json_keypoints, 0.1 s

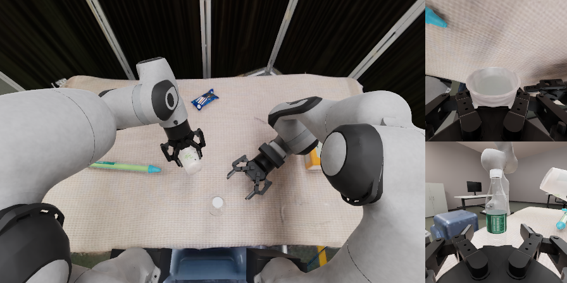R 284 -86 98, -70 71 -2, 71 70 0, 85. L 357 80 154, -51 -27 -81, 48 -88 -1, 58. Camera 151 -7 856, 36 2 -93, 6 -100 0
{"right": {"points": [368.3, -171.4, 100.2, 246.8, -122.6, 98.2, 321.4, -49.2, 98.2]}, "left": {"points": [418.5, 113.1, 251.4, 375.7, 45.9, 153.5, 338.1, 114.6, 154.2]}}

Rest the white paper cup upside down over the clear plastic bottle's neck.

{"right": {"points": [368.2, -171.3, 100.3, 246.7, -122.6, 98.3, 321.4, -49.0, 98.3]}, "left": {"points": [410.8, 114.8, 278.8, 353.9, 27.7, 207.3, 309.4, 92.0, 207.2]}}
